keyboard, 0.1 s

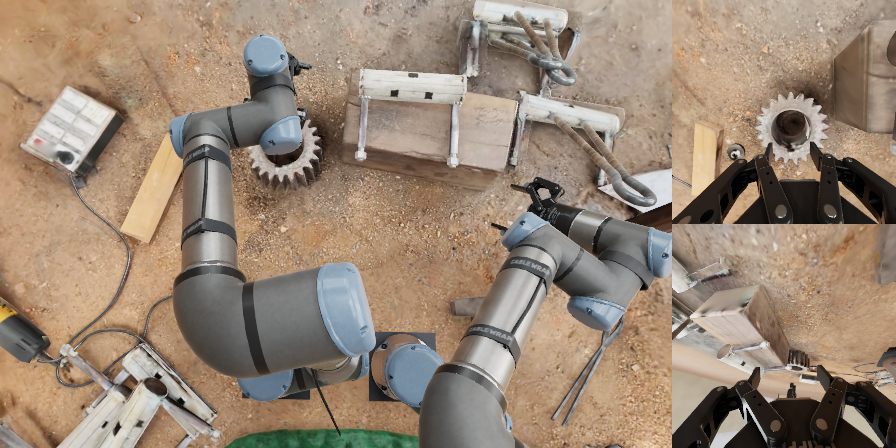R 342 973 258, -58 68 45, -46 19 -87, 88. L -148 1033 470, -6 100 3, 98 6 -18, 60. Camera 1235, -1 98 22, 100 1 0

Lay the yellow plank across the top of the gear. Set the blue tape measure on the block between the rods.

R> d20 f7 s15 e1 j1 x7 L> a19 f4 s5 e1 z7
